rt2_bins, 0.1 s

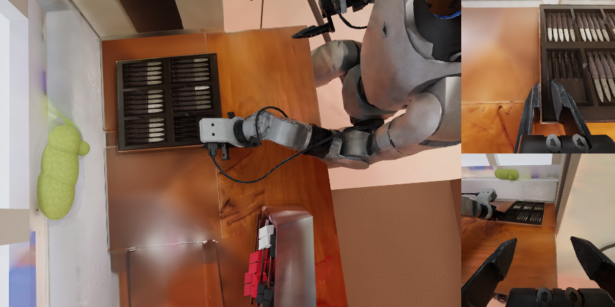R 160 -144 129, 94 14 -30, 14 -99 1, 82. L 368 87 21, 75 -1 -66, -1 -100 1, 15. Camera 323 249 841, -1 -16 -99, -100 9 0

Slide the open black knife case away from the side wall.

0 128 128 128 128 128 128 0 131 135 128 128 128 127 255
